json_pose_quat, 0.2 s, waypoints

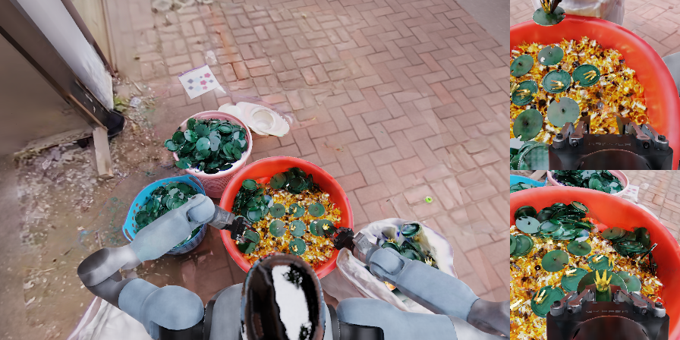R 354 -249 553, 58 43 -69, 69 -70 15, 19. L 319 37 512, -12 -67 -74, -95 30 -12, 39. Camera 1 50 1694, 47 0 -88, 3 -100 2
{"right": {"position": [0.354, -0.249, 0.553], "rotation": [0.084, -0.840, -0.375, -0.383], "gripper": 0.019}, "left": {"position": [0.319, 0.037, 0.512], "rotation": [0.257, 0.533, -0.765, 0.256], "gripper": 0.039}}

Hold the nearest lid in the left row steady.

{"right": {"position": [0.355, -0.274, 0.561], "rotation": [0.080, -0.845, -0.366, -0.382], "gripper": 0.000}, "left": {"gripper": 0.040}}
